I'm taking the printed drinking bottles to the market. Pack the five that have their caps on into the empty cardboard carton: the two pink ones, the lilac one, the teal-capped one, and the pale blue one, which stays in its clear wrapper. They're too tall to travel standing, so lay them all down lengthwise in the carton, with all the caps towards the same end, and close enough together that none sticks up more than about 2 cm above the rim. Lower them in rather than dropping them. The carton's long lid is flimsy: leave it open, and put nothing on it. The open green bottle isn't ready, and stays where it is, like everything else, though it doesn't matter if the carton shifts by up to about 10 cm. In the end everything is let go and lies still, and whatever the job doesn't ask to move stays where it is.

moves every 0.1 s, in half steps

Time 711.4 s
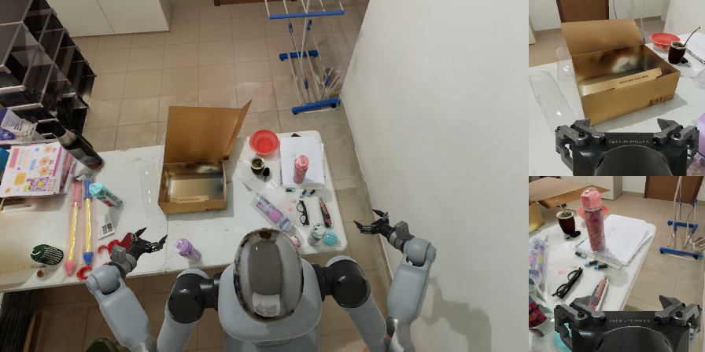C564 R604804356460560569587501550102e598772224 L380803338525558577595499469102e414773208

L503504488502504499493
L504510476505508497493
L508524451510518492494e497468470
L514532434515528489500e486456466
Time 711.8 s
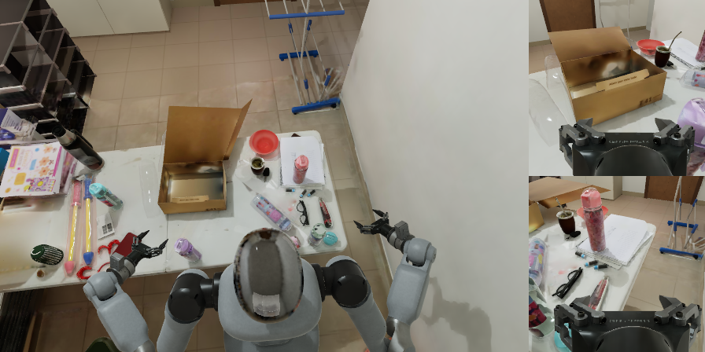C564 R604804356460560569587501550102e598772224 L383804332536552578591499459096e415770206

L519544422513532489500
L529540427513532489500
L537538433515528489500e483470485
L542536438515526491500e480464481
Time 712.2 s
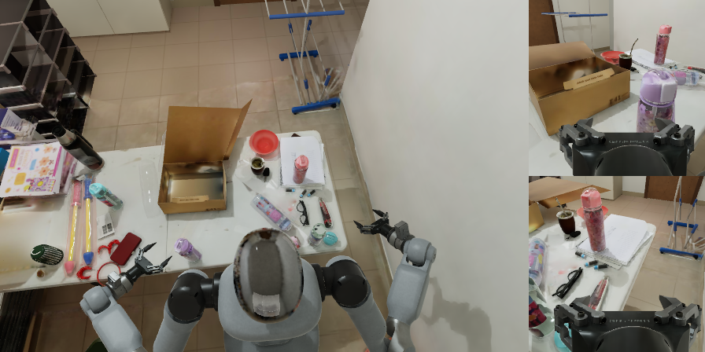C564 R604804356460560569587501550102e598772224 L391810318556539573579500439095e413765202

L549538442510514492500
L553532453510502492500
L546524466508496492500e525470467
L530514479503496495500e500454467
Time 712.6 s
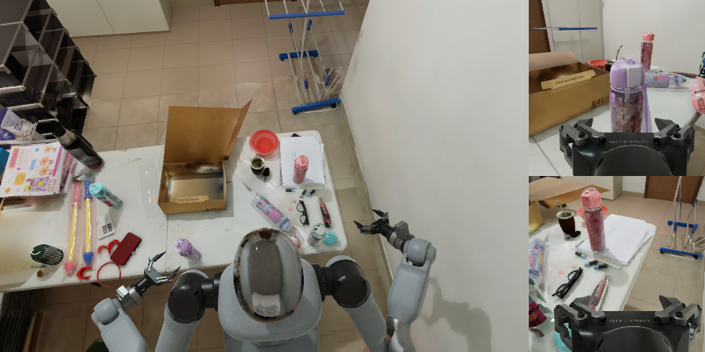C564 R604804356460560569587501550102e598772224 L399816310559531574578501438095e417762197

L516510485
L507500498
hold
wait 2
L508502510
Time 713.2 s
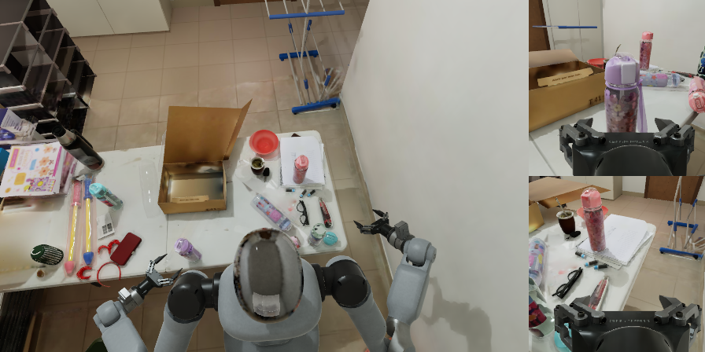C564 R604804356460560569587501550102e598772224 L401816308559531574578500438095e416759196

L514506518
L532514537e473482501
L543520552e466484504
L553522552
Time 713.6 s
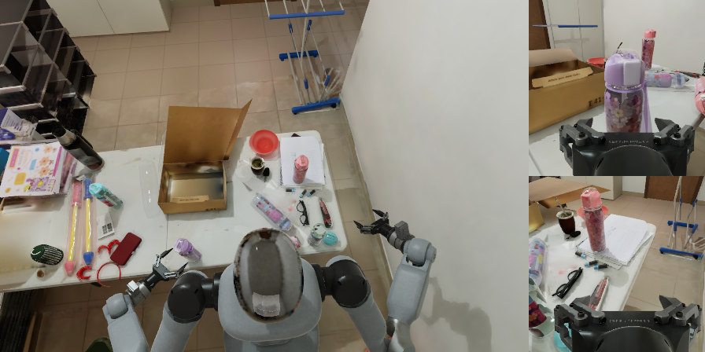C564 R604804356460560569587501550102e598772224 L406820316559532575579500438095e413757196

L549520553
L533510541
L522506526e485502509
L509504513e487494503
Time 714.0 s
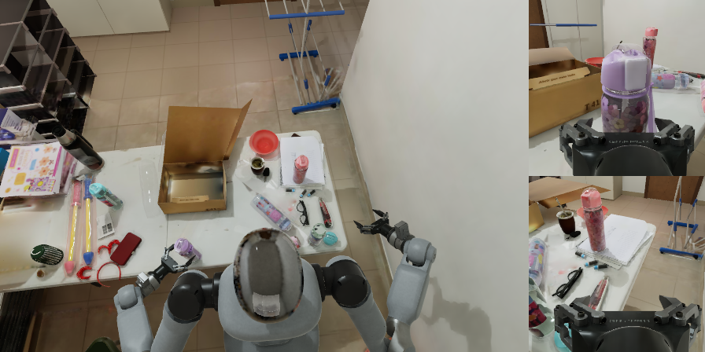C564 R604804356460560569587501550102e598772224 L412822324559531574578500438095e412759199

L506502501
hold
hold
L500500498502500500460
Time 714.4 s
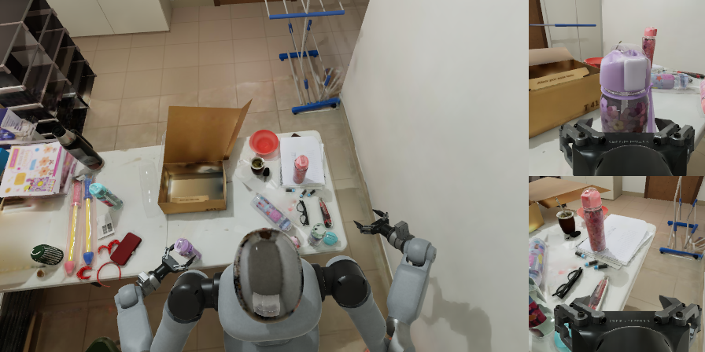C564 R604804356460560569587501550102e598772224 L412822324559531574578500438091e411759199

L500500498502500500460
L500502498500500500460
L500502498498500500460
L500502498498500500460
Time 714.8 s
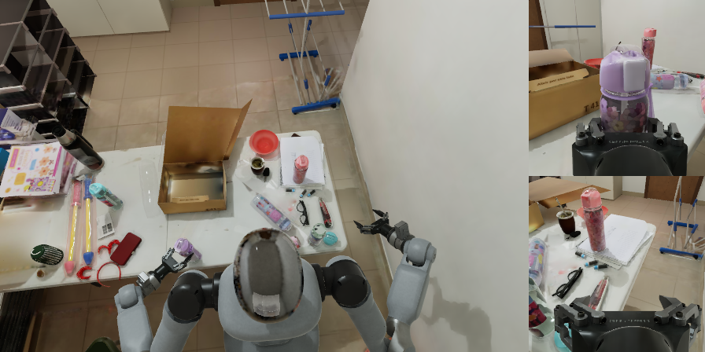C564 R604804356460560569587501550102e598772224 L413822324559531574578501438064e411759199

L500502498498500500460
L500502498500500500460
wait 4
L499496498
L495488495
L492472508496510507490
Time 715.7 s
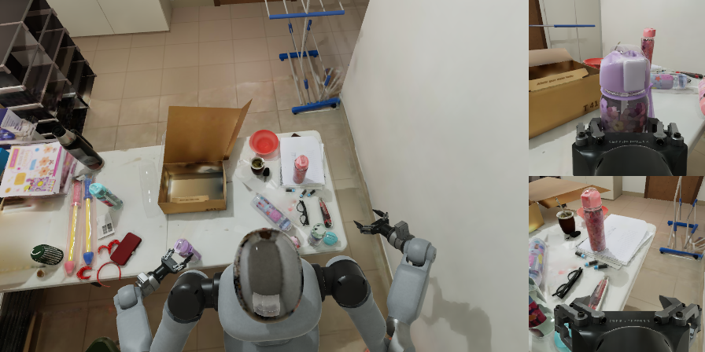C564 R604804356460560569587501550102e598772224 L412821323560532573577500437064e409758199

L489460526492518515490
L488452547492528523490
L492456548489532526490
L491454560490534531490e385452572
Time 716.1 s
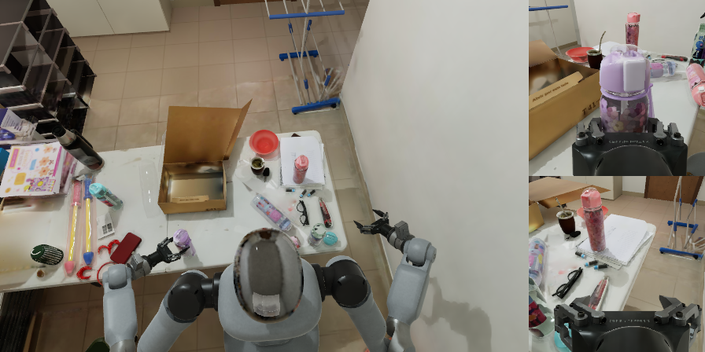C564 R604804356460560569587501550102e598772224 L410815329566545560566504425064e396753205

L493456562490538531490e381442590
L493460562488538532490
L488462563488536532490
L490460564488536532490
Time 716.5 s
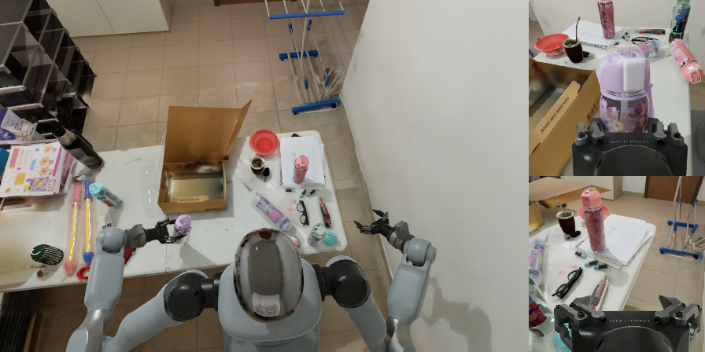C564 R604804356460560569587501550102e598772224 L409807342566567535539509408064e372739229

L491464562488536532490e419404636
L495466563488536532490e434390642
L495470563488536532490
L497470563489534534490
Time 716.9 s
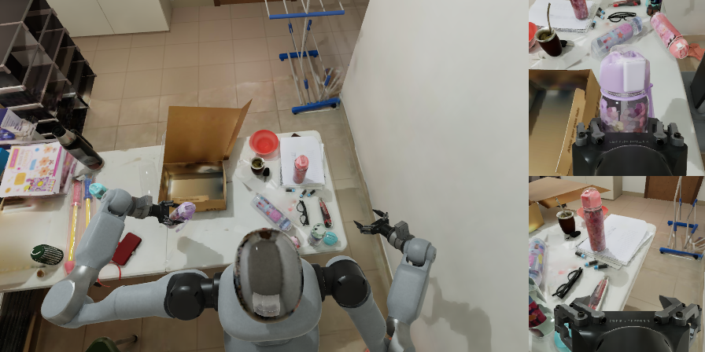C564 R604804356460560569587501550102e598772224 L408801352557581515515507401064e359721254

L497470563491534535490
L501470564491534535490
L501472564491534535490
L501476564491532535490
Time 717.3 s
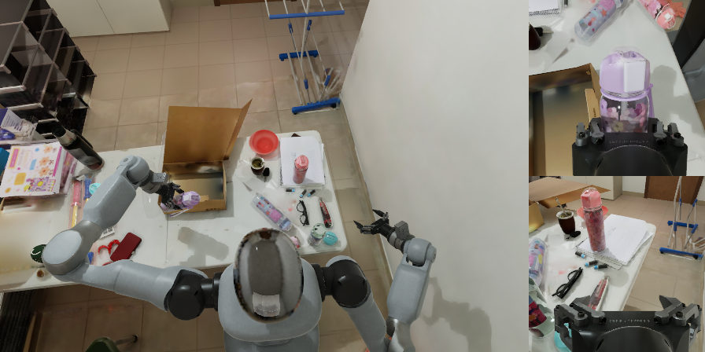C564 R604804356460560569587501550102e598772224 L407796364536593497489501401064e362698283

L502478566493530535490
L501496564491522537490
L499510564489514536490e588442625
L495536561487502536490e600462628
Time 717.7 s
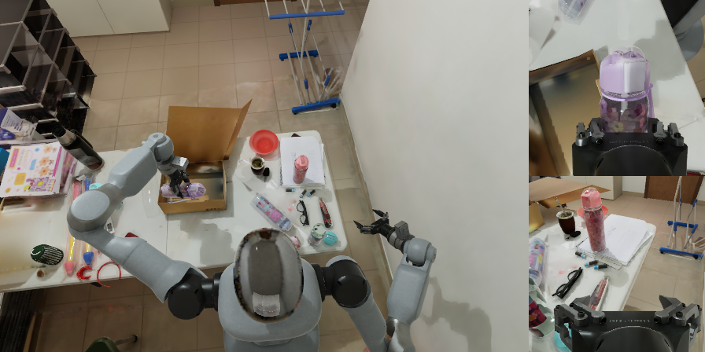C564 R604804356460560569587501550102e598772224 L408796378507599485474487404064e379686312

L489554559486492538490
L487578554484482539490
L490586555484476539490
L489586553486476538490
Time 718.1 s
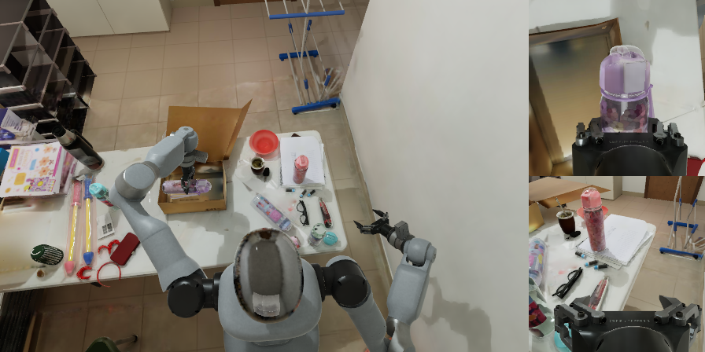C564 R604804356460560569587501550102e598772224 L406809387485595474489472405064e398689334

L487578550489478534490e622586590
L490552539494484523490e595566559
L488530532498490516490
L491510518500494508490
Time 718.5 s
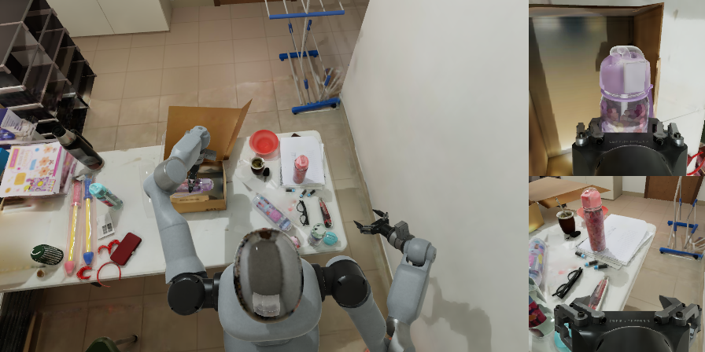C564 R604804356460560569587501550102e598772224 L404822394472590465505465406064e416704347

L500504508
L501496504
L503498503
L504498501
L504498501
L504498501
L504498501
L504498501
L503500503
L503500503
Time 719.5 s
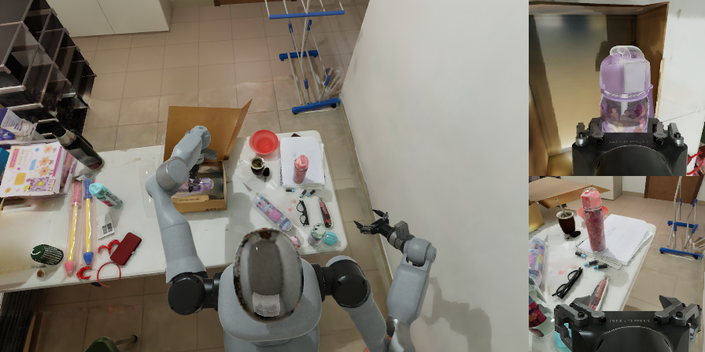C564 R604804356460560569587501550102e598772224 L404822394472589465506466406064e417705347

L503512503
L504524501
L504552499
L506570500502498500490
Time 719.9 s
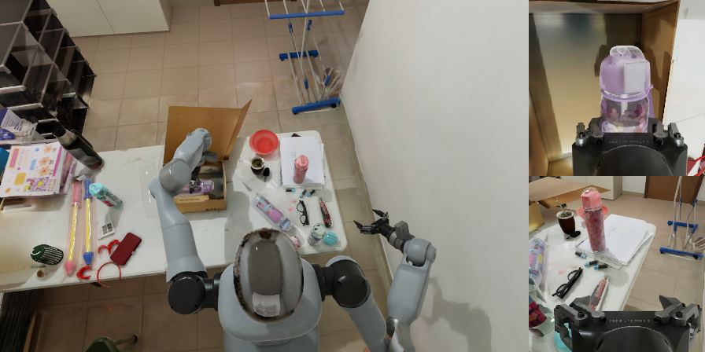C564 R604804356460560569587501550102e598772224 L404829394471589465507466406064e418709348

L508578485
L508572477
L507560473e508520502
L506554468e508516502
